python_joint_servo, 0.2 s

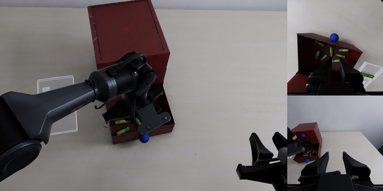R joints 4 14 -19 1 35 1, 175 -286 244, 91 8 -41, 8 -100 -2, 41. L joints -48 124 -95 -1 67 100, 284 -17 79, 1 1 -100, -54 84 1, 21. Camera 14 -19 722, 46 -3 -89, 3 -100 5
right.servo_j([0.075, 0.237, -0.326, 0.016, 0.616, 0.011])
right.gripper.move(0.041)
left.servo_j([-0.841, 2.162, -1.659, -0.011, 1.165, 1.741])
left.gripper.move(0.021)

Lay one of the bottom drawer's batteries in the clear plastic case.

right.gripper.move(0.042)
